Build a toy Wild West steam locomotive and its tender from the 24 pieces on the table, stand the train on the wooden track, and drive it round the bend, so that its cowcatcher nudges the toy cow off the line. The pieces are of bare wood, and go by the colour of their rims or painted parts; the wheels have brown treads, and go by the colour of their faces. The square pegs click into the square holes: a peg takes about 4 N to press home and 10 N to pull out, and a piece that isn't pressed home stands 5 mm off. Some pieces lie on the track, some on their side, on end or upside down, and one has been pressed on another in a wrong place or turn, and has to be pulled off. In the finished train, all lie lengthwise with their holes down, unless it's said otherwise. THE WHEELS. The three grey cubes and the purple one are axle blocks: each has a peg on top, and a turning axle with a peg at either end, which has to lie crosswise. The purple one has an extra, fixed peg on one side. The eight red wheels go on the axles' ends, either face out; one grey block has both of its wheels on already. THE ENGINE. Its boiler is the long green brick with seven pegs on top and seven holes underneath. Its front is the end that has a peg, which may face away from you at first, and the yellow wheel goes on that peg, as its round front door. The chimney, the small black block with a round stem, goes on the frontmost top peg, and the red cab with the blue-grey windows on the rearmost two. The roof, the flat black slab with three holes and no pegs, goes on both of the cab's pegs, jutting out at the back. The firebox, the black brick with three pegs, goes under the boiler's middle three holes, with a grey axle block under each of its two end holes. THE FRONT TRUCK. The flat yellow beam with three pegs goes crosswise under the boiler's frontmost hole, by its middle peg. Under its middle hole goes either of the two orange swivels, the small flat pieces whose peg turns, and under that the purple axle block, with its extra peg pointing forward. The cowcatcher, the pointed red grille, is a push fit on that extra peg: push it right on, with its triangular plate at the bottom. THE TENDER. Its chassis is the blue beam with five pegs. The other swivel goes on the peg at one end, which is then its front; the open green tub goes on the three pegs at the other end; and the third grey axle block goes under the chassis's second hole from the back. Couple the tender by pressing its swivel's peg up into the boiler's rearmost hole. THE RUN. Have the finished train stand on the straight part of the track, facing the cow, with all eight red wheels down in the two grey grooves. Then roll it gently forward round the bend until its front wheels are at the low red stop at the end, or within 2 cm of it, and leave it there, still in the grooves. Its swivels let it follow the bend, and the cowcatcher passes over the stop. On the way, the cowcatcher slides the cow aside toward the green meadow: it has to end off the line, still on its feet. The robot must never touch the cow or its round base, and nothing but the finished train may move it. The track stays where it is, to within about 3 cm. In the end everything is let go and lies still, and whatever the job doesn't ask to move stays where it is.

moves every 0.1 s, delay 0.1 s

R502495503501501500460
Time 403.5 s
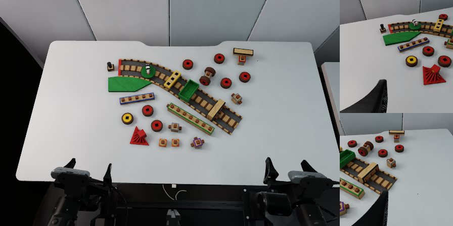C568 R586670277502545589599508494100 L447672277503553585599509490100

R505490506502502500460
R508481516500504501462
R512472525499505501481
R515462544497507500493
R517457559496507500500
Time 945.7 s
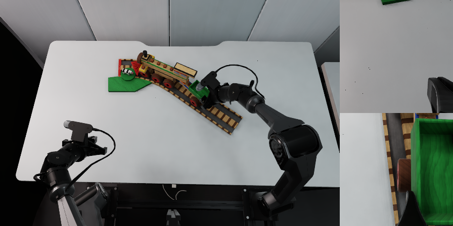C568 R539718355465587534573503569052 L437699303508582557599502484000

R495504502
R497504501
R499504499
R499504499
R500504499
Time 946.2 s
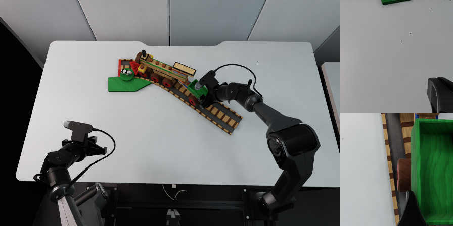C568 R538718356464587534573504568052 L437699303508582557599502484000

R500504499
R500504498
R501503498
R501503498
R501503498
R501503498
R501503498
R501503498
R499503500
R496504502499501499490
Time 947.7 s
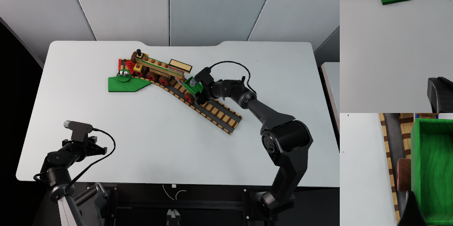C568 R532718360465587534575504566052 L437699303508582557599502484000

R479503513499499499490
R480503513
R480502513499497499490
R480502512499497499490
R483502511499497499490
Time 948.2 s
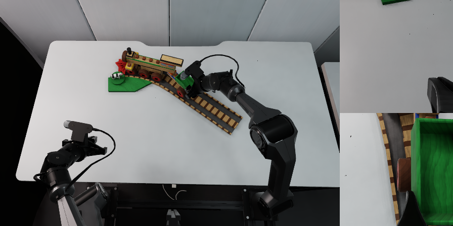C568 R524718367464587533573504568052 L437699303508582557599502484000

R487502507
R490502505499498500490
R491502504
R491502504500498500490
R493502503
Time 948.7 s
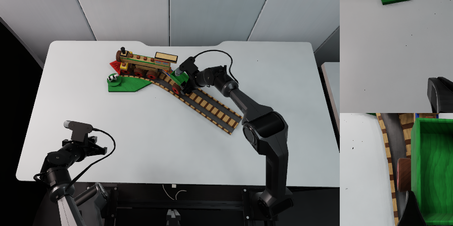C568 R520718371464587532572504570052 L437699303508582557599502484000

R494502503500498500490
R493501503500498500490
R493501504501498500490
R493502503
R494501503
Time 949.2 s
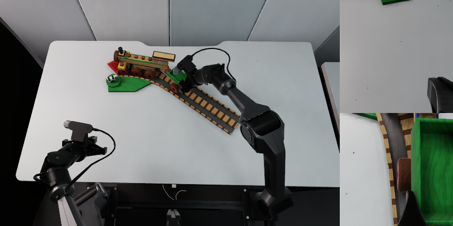C568 R518718373463587532570504571052 L437699303508582557599502484000

R495501502
R496501501
R497501500
R497501500
R497501500
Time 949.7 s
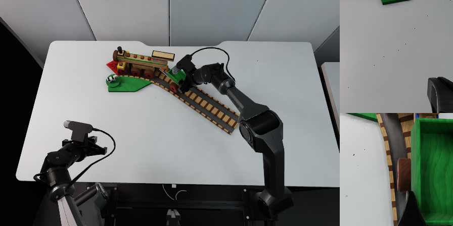C568 R517718373463587532570504571052 L437699303508582557599502484000

R497501500
R497501500
R497501500
R498501500
R498501500
R498501500
R498501500
R498501500
R499500500500499500524
R500498500500500500524
R501495501501500500515
R502484504503501501500
R502481505504501502500
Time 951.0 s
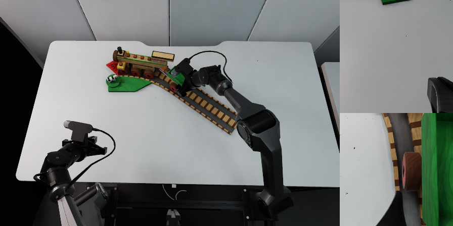C568 R517723372464589528570506571074 L437699303508582557599502484000

R502481505503501502500
R505477504503501502500
R507473503503501501500
R512462498503500501500
R515453493503499501500
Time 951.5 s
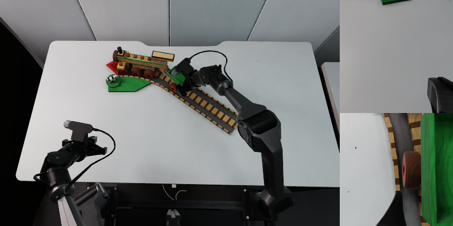C568 R517720370464589528570506571074 L437699303508582557599502484000

R537445491503503502500
R557440490504506503500
R575443487504510503500
R581447483504512503500
R581454474503512502500
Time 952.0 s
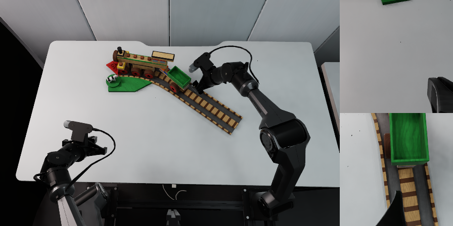C568 R539702364466588533576506564074 L437699303508582557599502484000

R580458467503512502500
R576464458504513502500
R574469451504514502500
R568477442504515502500
R563482437505515502500
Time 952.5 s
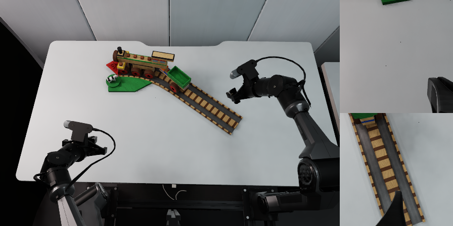C568 R570691344472587541588506548074 L437699303508582557599502484000

R554492430505515502500
R547499426505516501500
R536510424505517500500
R528517425505517500500
R518518442504514500500
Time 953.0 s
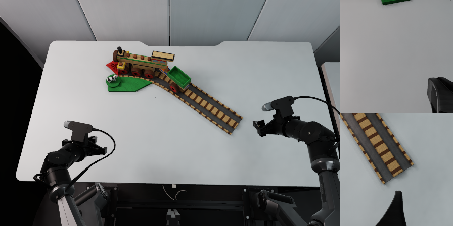C568 R588694311482585549597506525074 L437699303508582557599502484000

R510515458504511500500
R505508476504507500500
R502503487504504500500
R501499495503502499500
R501496498503501499500
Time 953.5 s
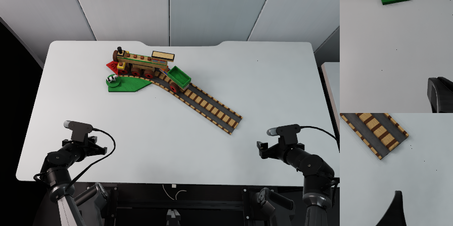C568 R590699299487584552599506516074 L437699303508582557599502484000

R501495500
R501495500
R501496500
R501496500
R501497500
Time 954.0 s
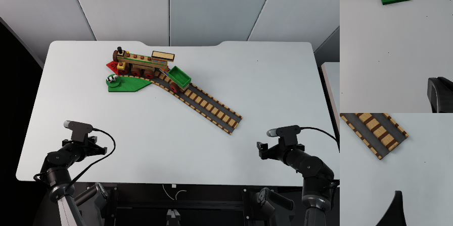C568 R590699299488584553599505515074 L437699303508582557599502484000

R500498501
hold
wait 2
L500500500500500500540
L500500500500500500540
L500500500500500500540
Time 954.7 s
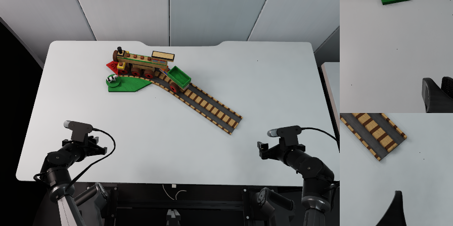C568 R590698299488583554599504515074 L437699303508582557599502484032

L500500500500500500540
L500500500500500500529
L500500500500500500512
hold
hold
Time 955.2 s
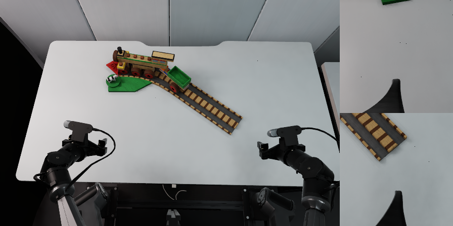C568 R590698299488583554599504515074 L437699303508582557599502484073

hold
hold
hold
hold
hold
